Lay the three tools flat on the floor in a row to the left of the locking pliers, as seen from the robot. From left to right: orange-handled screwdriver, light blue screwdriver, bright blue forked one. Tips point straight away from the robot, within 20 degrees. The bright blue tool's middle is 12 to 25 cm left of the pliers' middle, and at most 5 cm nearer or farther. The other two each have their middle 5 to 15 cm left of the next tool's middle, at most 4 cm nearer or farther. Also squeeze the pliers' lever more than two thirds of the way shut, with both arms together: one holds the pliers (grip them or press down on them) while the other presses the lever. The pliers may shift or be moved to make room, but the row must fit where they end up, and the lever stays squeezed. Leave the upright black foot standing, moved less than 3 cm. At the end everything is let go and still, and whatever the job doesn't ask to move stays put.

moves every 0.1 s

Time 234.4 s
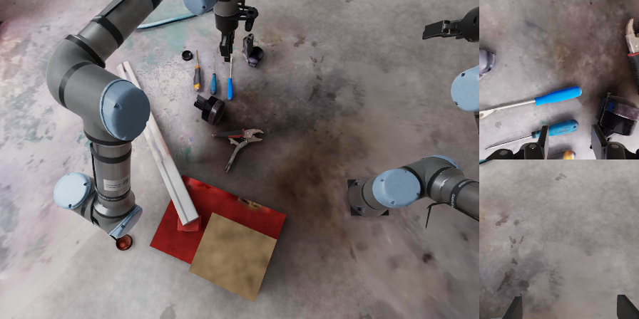C574 R633660382498588548600502501087 L489721409500597474482474405045

hold
hold
L501504495500500502500
L504510481501499505500
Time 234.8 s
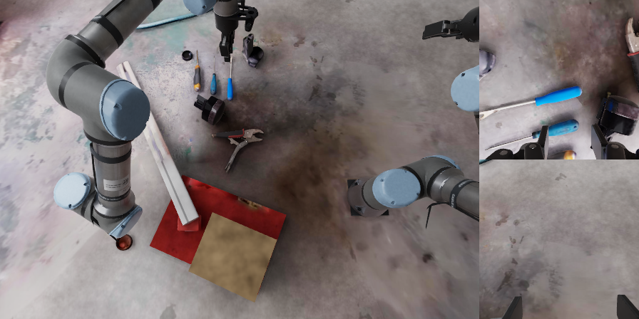C574 R633660382498588548600502501087 L489721409500597474481474405045

L508520461502497510500
L512531436504496516500
L512540414507494521500
L509547396510493525500
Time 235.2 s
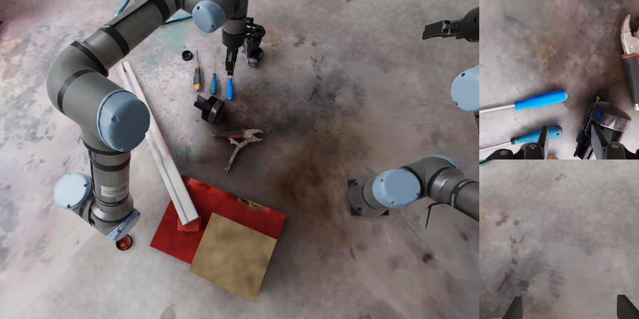C574 R633660382498588548600502501087 L492727396490597476487475404045

L502551386514492527500
L495550382517492527500
L487547386520492525500
L482541397520493522500
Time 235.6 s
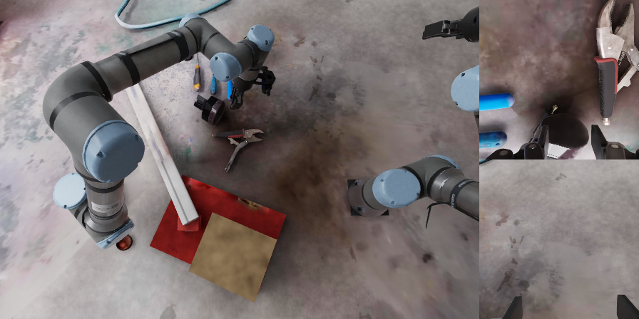C574 R633660382498588548600502501087 L491739368470594487498486401045

L480534414519495517500
L482525436515496512500
L487516459511498508500
L492509476507499504500
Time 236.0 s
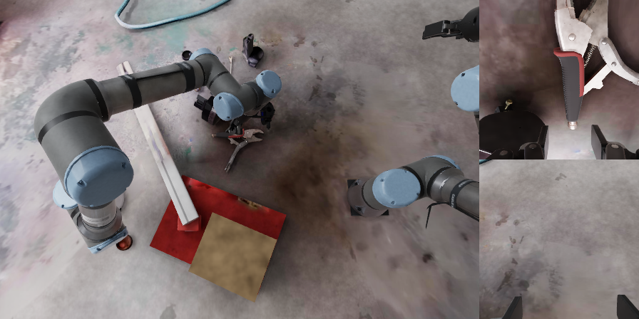C574 R633660382498588548600502501087 L487746351459591498502499400045

L496504488504499502500
L498502494
L499501497
hold
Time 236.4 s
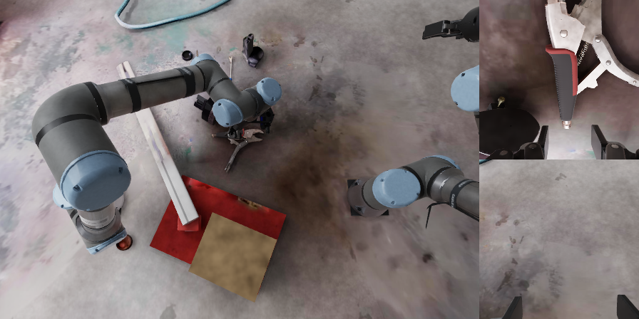C574 R633660382498588548600502501087 L486747349458591500502501400045

hold
hold
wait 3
L498505501
L495511501
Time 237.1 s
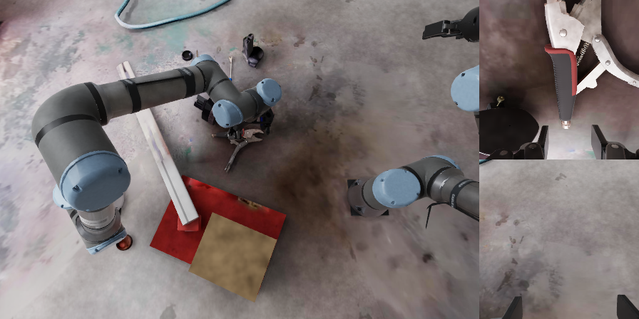C574 R633660382498588548600502501087 L486747349458591501503502400045

L495511501
L493515501
L492517501
L493515501
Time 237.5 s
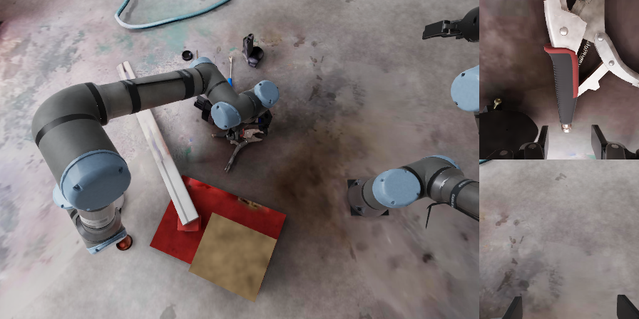C574 R633660382498588548600502501087 L485750349458591501503502400045

L492517500
L492517500
L493516500
L493516500
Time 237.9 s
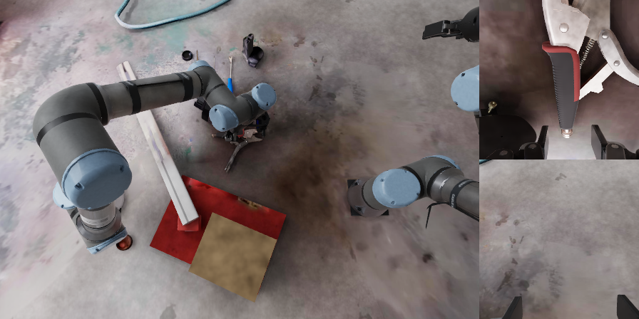C574 R633660382498588548600502501087 L483754349458591501503502400045

L493516500
L493516501
L494513501
L494512501
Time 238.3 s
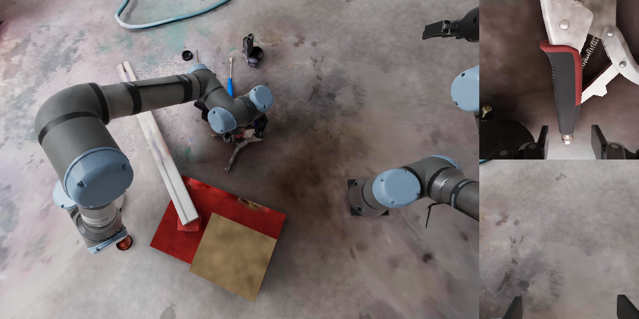C574 R633660382498588548600502501087 L482757349458591501503502400045

L495512500
L495512500
L495511500
L495511500
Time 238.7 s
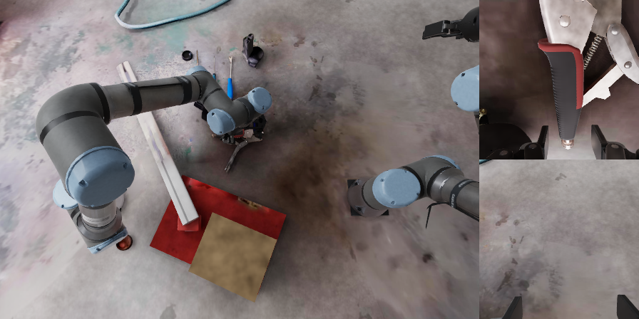C574 R633660382498588548600502501087 L481759349458591501503502400045

L496508500
L496508500
L496507500
L497507500
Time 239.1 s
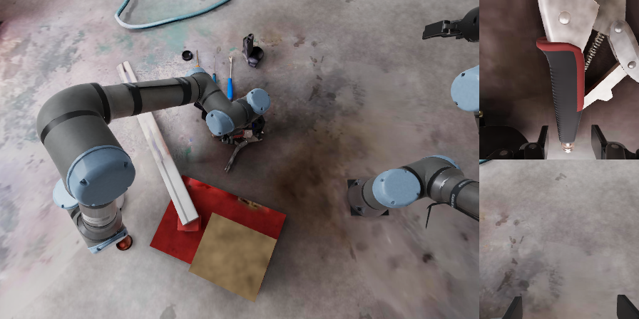C574 R633660382498588548600502501087 L480761349458591501503502400045

L497507501
L497506501
L497506501
L497506500
